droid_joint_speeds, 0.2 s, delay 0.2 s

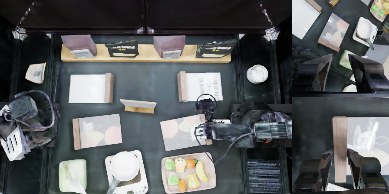R joints 4 -9 50 -2 55 85, -14 -254 49, 3 -13 -99, -18 97 -14, 23. L joints -5 -52 35 -2 83 -44, -28 300 286, -8 -41 -91, -77 -55 32, 33. Camera 3 -1 865, 14 0 -99, 1 -100 0

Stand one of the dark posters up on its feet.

[0.00, -0.02, 0.00, 0.00, 0.03, 0.00, 1.00, 0.00, 0.00, 0.00, 0.00, 0.00, 0.00, 0.47]
